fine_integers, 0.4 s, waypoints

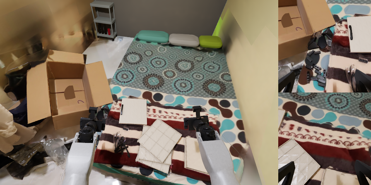R 589 -293 368, 78 -9 -62, 0 -99 14, 89. L 591 306 371, 77 10 -63, -1 -99 -17, 89. Base. Camera 159 63 1110, 66 -3 -75, -3 -100 1
58913,-29320,36834,27161,894,12916,8934,59116,30646,37105,-27093,1235,-12747,8904,0,0,0

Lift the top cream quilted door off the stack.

58912,-29321,36834,27161,894,12916,8915,59115,30646,37104,-27093,1235,-12747,8904,2002,-177,0
